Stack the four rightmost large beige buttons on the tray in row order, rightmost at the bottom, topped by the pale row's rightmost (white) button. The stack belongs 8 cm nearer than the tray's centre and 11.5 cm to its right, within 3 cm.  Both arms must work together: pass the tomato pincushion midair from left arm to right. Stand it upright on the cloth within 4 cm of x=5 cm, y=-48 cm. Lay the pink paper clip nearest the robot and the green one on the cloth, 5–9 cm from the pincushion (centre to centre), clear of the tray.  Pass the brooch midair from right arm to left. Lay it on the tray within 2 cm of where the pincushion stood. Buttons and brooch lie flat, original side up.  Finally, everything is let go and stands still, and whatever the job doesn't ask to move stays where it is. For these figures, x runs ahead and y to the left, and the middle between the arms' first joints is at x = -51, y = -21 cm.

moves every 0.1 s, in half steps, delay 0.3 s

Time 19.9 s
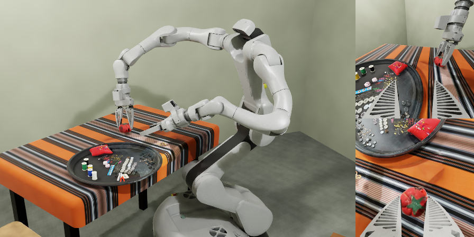C520 R430700746506596471404514526062e490591811 L461680691419545537542501591088e607640624

R497512501
R497512501
R498510499
R498508499
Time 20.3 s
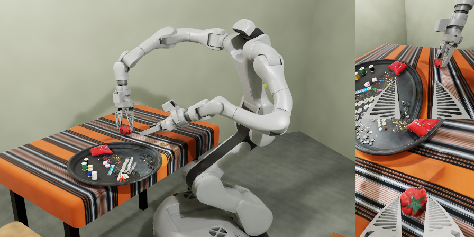C520 R430702746506596471404514526062e490592811 L461680691419545537542501591088e607640624

R498504499
hold
R498502499500498500529
R498502499500498500529
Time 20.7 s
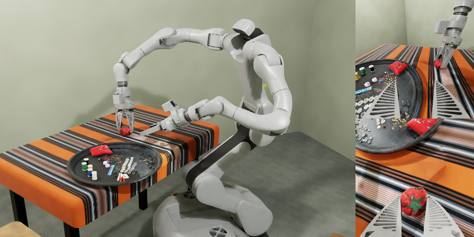C520 R430704746506596472404514526062e490593810 L461680691419545537542501591088e607640624

R500502500500500500518
hold
hold
hold
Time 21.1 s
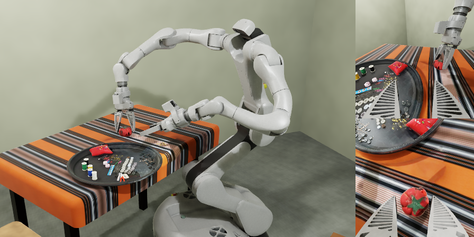C520 R429704746506596472404513525089e490593810 L461680691419545537542501591088e607640624

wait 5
R502480501 L502504501496510494495
R502460501 L506508500490520488495
R500436496500496500500 L503510491487524484494
R500424494499494502500 L500506487485526484494
R495444496 L497500486491516490495
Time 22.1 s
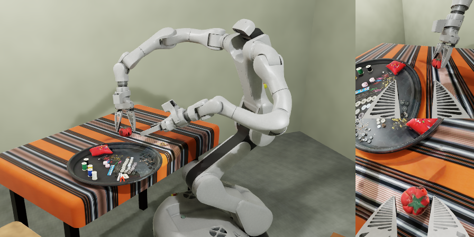C520 R430701747506596472404514525089e490592811 L463682693424550542548501588083e604637622

R508468490497482501495 L493496485490514492494
R525482484497468501495 L503508492488522485494
R532488471495460502494 L497506484485526484494
R533496468493460502494e500508500 L491498478483524487494
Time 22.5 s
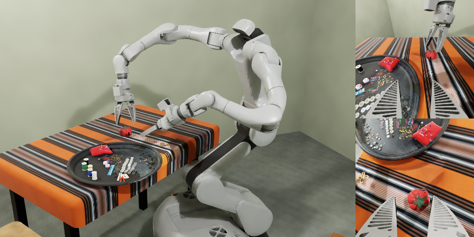C520 R432692746509595472403514520088e490587812 L465684693436559549561501579076e594629616

R534502470493458502495e499512497 L492496480485522488494
R539504470493458502494 L491494484485522488494
R539504470495458502494 L487490484491512495494
R540506472496458500494 L483484489497502501494
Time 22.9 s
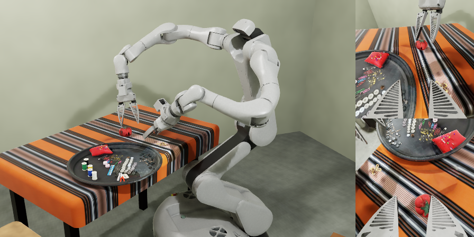C520 R438691740516594471401514492078e490587812 L467687693454571553575500566066e583621613

R542506473496458500494 L493494495500500500494
R537508475496460500494 L495496496500500500494
R537508475496458500494 L495498496
R537506475495458502494 L496498499
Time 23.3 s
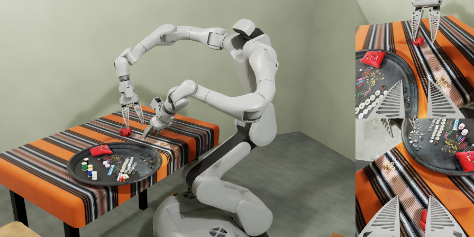C520 R446692734523593472407512464069e489589810 L466687691459574553579500561057e577616613

R536504471495458502494
R536502471495458502494
R534504470493458502495
R536504471494458500500e489496462
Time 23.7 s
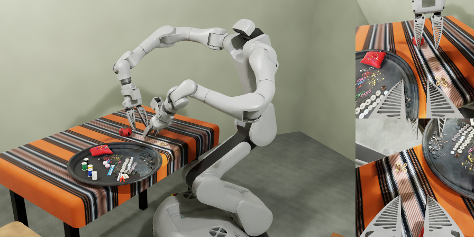C520 R455693730530593477421510439059e488590806 L466686691459574553579500561054e576616613

R536504471496458500500e488492457
R531498467494458504500
R533500469494458504500
R535504475495458502500
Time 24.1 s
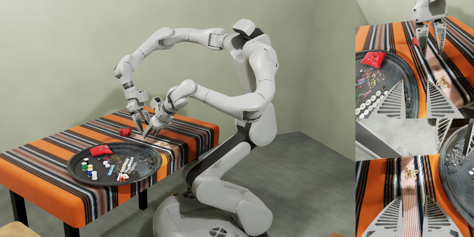C520 R463695725536592482441508419055e486592799 L466686691459574553579500561054e576615613

R536504471494458500500
R536506473496458500500e494498447
R521504482497474501500e495484462
R514502480497480503500
